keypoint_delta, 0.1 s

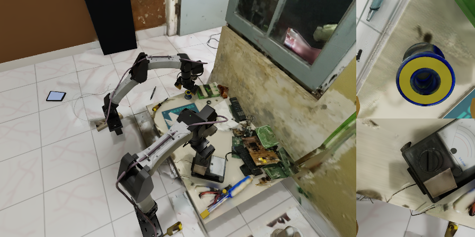R 86 727 400, 16 97 18, 69 2 -73, 94. L 55 870 882, 6 99 11, 84 1 -54, 87. Camera 938, 0 80 60, 100 0 0

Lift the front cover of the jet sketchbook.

R498518537488502493495503500 L492486494514495494492507474
